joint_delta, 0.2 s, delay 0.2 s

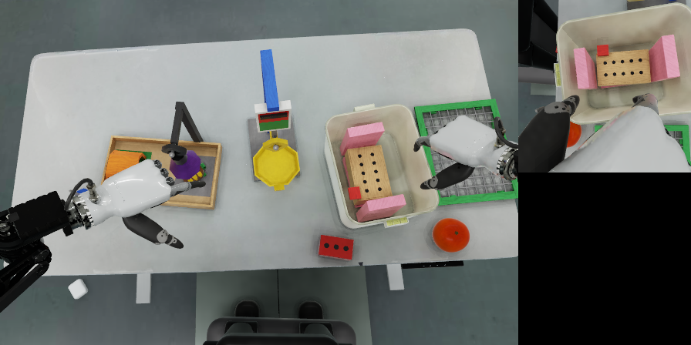R joints 70 -70 7 94 -96 20 15, 391 -286 130, -9 33 -94, 100 7 -7, 63, tips 42 84 228, 51 165 223, 11 109 168, -6 123 161, -22 138 155. L joints -62 75 -6 -111 93 2 -23, 303 169 159, -13 -57 -81, 93 -35 10, 91, tips -66 62 229, -74 177 215, -16 105 170, 1 120 164, 17 134 159. Camera 160 -10 869, 29 5 -96, 1 -100 -5

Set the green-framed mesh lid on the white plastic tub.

R473604492292339440549503t499501500i499499500l500500500 L500500500500500500500503t501500500i500500500m500500500
